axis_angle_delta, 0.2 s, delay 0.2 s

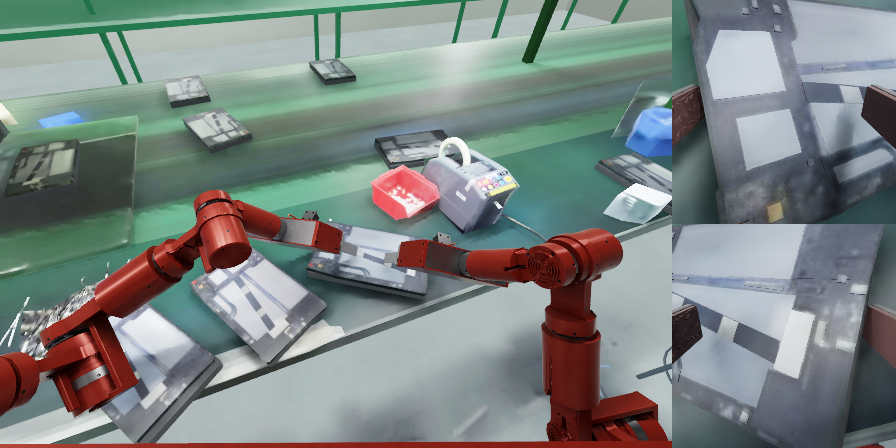R 513 -157 51, 60 30 -75, 2 -93 -36, 94. L 558 3 50, 40 -54 -74, -46 -82 35, 94. Base. Head 0 45. Camera 108 0 569, 71 -1 -71, 0 -100 0

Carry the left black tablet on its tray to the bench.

right position: -0.3 0.0 -1.1; rotation: 0.24 -0.13 -0.96 0.7
left position: -0.2 -0.3 -1.1; rotation: -0.32 -0.04 -0.95 1.1
base: 0.0 0.0 0.0
head: 0.0 -0.1
